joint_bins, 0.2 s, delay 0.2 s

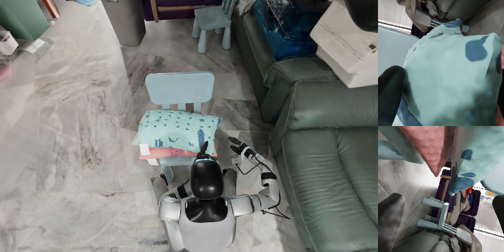R joints -32 -58 3 17 -44 -44 7, 359 -176 416, 73 63 -25, 13 24 96, 78. L joints -42 14 -55 -20 67 51 -15, 325 -44 444, 92 -40 -3, -11 -18 -98, 68. Camera -152 49 1418, 53 0 -85, -4 -100 -3

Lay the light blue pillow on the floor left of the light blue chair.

132 129 126 121 129 132 130 255 133 138 128 117 124 123 127 95
